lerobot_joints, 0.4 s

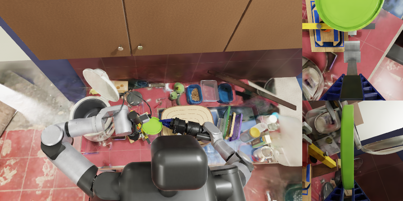R joints -22 -36 37 -71 31 -55 -104, 364 -17 184, 21 98 0, 32 -7 94, 13. L joints -77 71 -60 -132 87 83 70, 282 136 272, 7 -14 -99, -89 -46 0, 22. Camera 8 49 1307, 41 -2 -91, -5 -100 -1
{"right_j1.pos": -22.0, "right_j2.pos": -35.8, "right_j3.pos": 37.2, "right_j4.pos": -70.6, "right_j5.pos": 30.6, "right_j6.pos": -55.0, "right_j7.pos": -104.0, "right_grip.pos": 12, "left_j1.pos": -76.7, "left_j2.pos": 70.6, "left_j3.pos": -60.2, "left_j4.pos": -132.2, "left_j5.pos": 87.5, "left_j6.pos": 82.9, "left_j7.pos": 70.2, "left_grip.pos": 21}

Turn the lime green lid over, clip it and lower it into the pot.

{"right_j1.pos": -21.2, "right_j2.pos": -32.9, "right_j3.pos": 33.5, "right_j4.pos": -67.8, "right_j5.pos": 34.1, "right_j6.pos": -58.5, "right_j7.pos": -120.9, "right_grip.pos": 0, "left_j1.pos": -78.2, "left_j2.pos": 67.3, "left_j3.pos": -61.0, "left_j4.pos": -130.0, "left_j5.pos": 86.8, "left_j6.pos": 84.3, "left_j7.pos": 68.7, "left_grip.pos": 0}
